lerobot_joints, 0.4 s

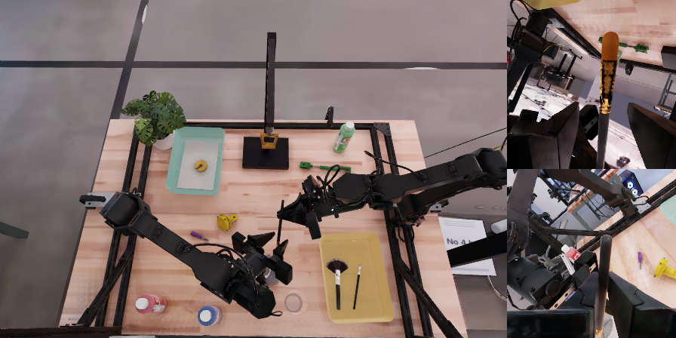R joints 10 72 48 8 1 41, -71 -48 278, -15 95 -28, 78 -6 -62, 6. L joints -29 125 104 -39 -66 101, -118 -42 217, 68 -65 -35, 54 76 -37, 40. Camera -296 12 1025, 43 2 -90, 1 -100 -1
{"right_j1.pos": 10.5, "right_j2.pos": 72.0, "right_j3.pos": 47.8, "right_j4.pos": 7.8, "right_j5.pos": 1.0, "right_j6.pos": 40.9, "right_grip.pos": 8, "left_j1.pos": -29.4, "left_j2.pos": 124.9, "left_j3.pos": 104.3, "left_j4.pos": -38.7, "left_j5.pos": -65.6, "left_j6.pos": 100.9, "left_grip.pos": 50}

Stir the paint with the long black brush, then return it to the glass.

{"right_j1.pos": 10.5, "right_j2.pos": 72.0, "right_j3.pos": 47.8, "right_j4.pos": 7.8, "right_j5.pos": 1.0, "right_j6.pos": 40.9, "right_grip.pos": 0, "left_j1.pos": -31.4, "left_j2.pos": 124.9, "left_j3.pos": 106.1, "left_j4.pos": -44.6, "left_j5.pos": -66.6, "left_j6.pos": 96.4, "left_grip.pos": 51}
